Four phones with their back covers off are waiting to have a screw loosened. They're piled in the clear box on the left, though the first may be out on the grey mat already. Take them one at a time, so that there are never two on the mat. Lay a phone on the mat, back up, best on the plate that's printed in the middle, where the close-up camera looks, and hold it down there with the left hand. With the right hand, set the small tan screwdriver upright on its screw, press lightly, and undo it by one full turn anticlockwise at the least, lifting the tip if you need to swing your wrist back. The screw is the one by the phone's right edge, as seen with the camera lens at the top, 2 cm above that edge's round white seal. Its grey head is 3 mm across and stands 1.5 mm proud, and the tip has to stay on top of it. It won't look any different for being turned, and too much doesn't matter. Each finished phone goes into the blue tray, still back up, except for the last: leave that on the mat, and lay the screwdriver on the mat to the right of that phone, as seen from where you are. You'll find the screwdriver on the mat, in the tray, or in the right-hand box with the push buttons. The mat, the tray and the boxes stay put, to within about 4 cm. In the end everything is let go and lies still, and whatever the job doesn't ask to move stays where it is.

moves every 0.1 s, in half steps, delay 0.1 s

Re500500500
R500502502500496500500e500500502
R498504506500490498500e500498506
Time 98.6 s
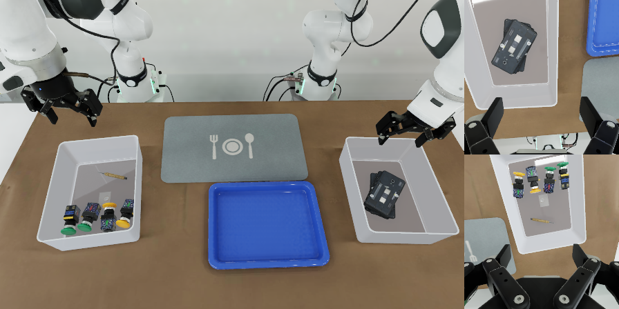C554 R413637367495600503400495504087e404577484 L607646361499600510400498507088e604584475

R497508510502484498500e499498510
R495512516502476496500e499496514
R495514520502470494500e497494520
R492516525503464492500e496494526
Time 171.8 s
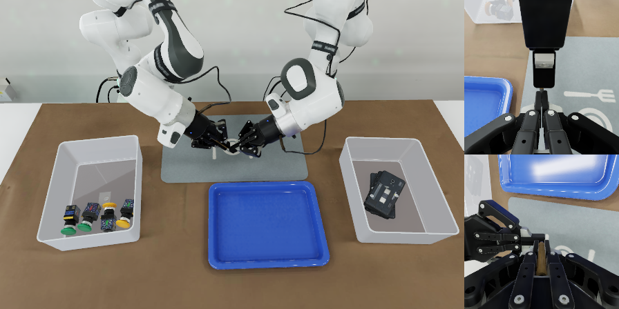C554 R503681386564577507423564493011e414580478 L505686385422562492490500599003e590582483

L500500500500500500537
L500500500500500500535
R498498496 L501510508502502498522
R493498491 L497510516502504500510
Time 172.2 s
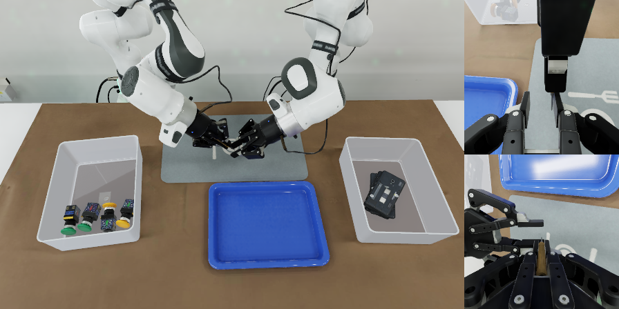C554 R504681387564577508424564492011e414580478 L505685383422562490488501599035e590582483

R489498485 L493510518
R491496485 L499512514
R493496485 L499512512
R495496490 L506512506
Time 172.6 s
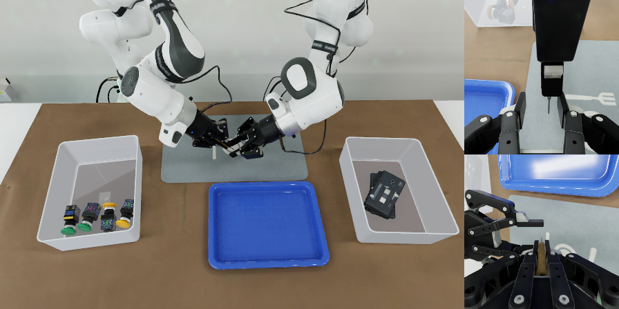C554 R503682387563577507423564493011e414580478 L503684385421561492490500600040e590582483

R497494490 L514514501
R497492492 L518516497
R499492492 L518516497
R498492494 L516516499
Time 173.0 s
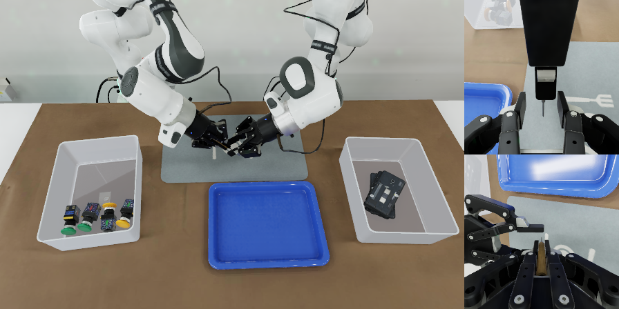C554 R503682386563577507423564493011e414580478 L503684385421561492490500600040e590582483

R500492494 L512514501
R486476495 L518490501500500498540
R470460496 L526466502498500498540
R434460527500498504490 L550436498501502482540
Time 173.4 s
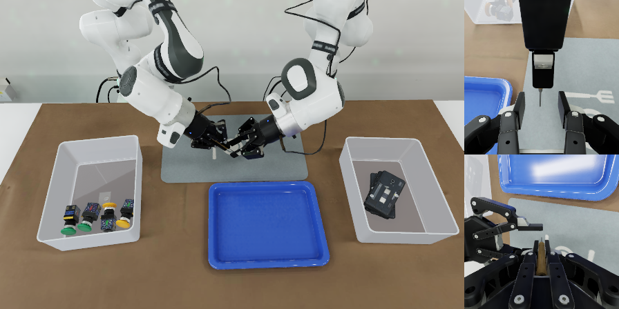C554 R502680384564577506424564493011e413580479 L505685385421561492489500599055e591581485

R399464561499496510490 L572414497503502464532
R374488601499496516490 L583410492506502444519
R362512634499498520490 L579414486507500432506
R358528654498498522490 L572430479507500426500
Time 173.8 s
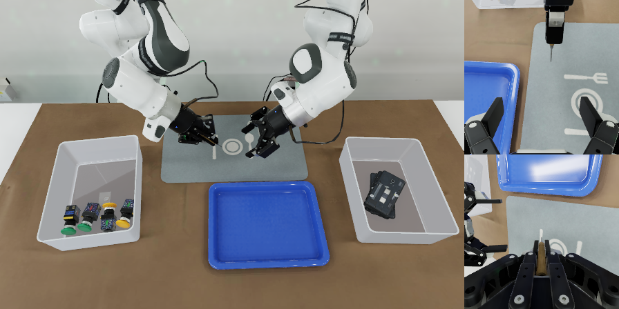C554 R492677388562578506422563493011e411578485 L515676384435576494490500600087e594579489

R356538660498498522490 L566446473508500424500
R356540660498498524490 L552466470507500438500
R356540654498498522490 L538478471506498450500
R369534641497498520490 L518494473504498470500
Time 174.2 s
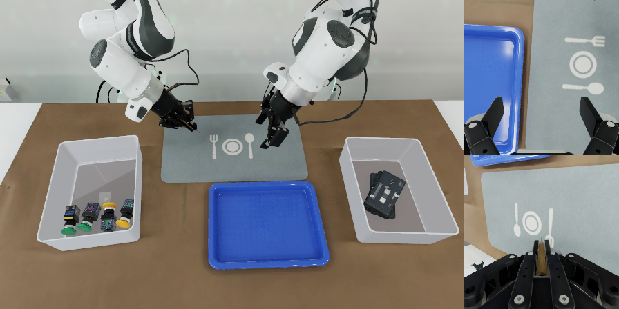C554 R472683409554584506417555493011e405575506 L526666383466594497490500600087e596578492

R380530627497498518490 L506506476501500480500
R406520601497498514490 L499510480501500488500
R426514579497498512490 L499508484501500490500
R450506552499498508490 L499504486501500492500
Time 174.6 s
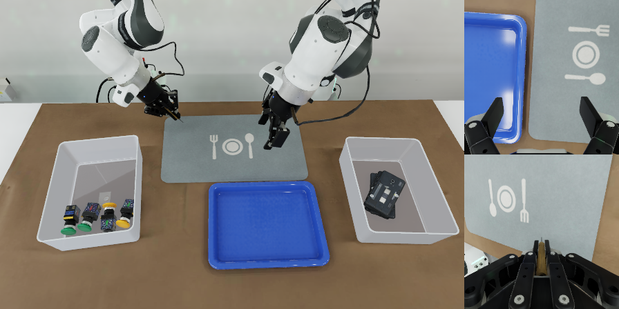C554 R459687423549587505413550492011e402576521 L527666382471596498490499600087e595579490

R465502536500498506490 L499500488501500492500
R474502524 L499500490500500494500
R479502518 L497500492
R479500518 L498502494
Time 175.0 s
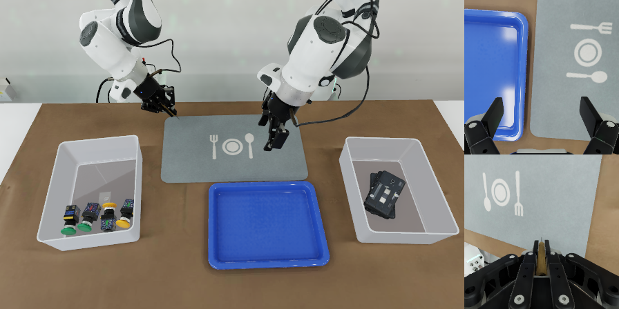C554 R457687425549587504413549492011e402577526 L527666381474596498490499600087e594579489

R479500518
R483498517
R489498513
R493496508 L502498504
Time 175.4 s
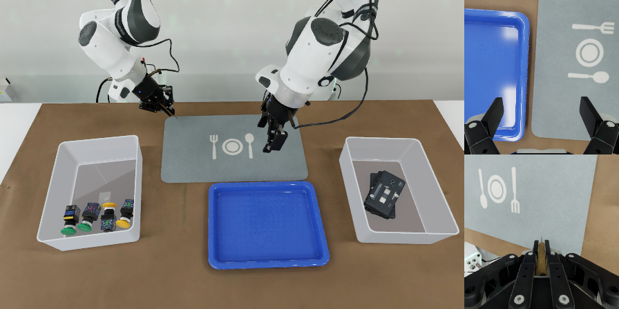C554 R455688426547588505413548491011e401577527 L526667380474597498490499600087e593580488

R498498504 L502498504
L502498504
L502498504
L502498504
